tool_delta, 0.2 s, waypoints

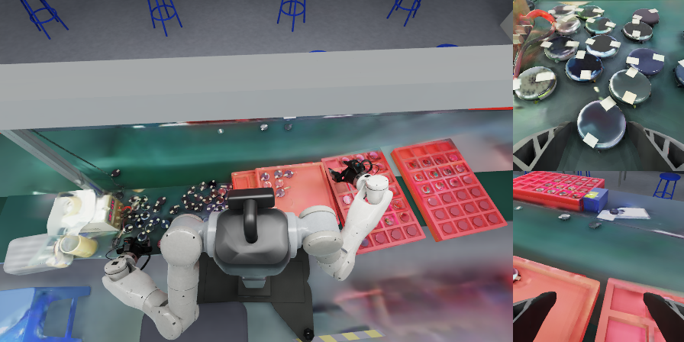R 374 1065 576, -36 57 74, 90 0 44, 82. L -539 1243 286, -4 71 71, 100 0 6, 52. Camera 1253, 0 89 46, 100 0 0

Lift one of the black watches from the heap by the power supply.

L501500499500500500458
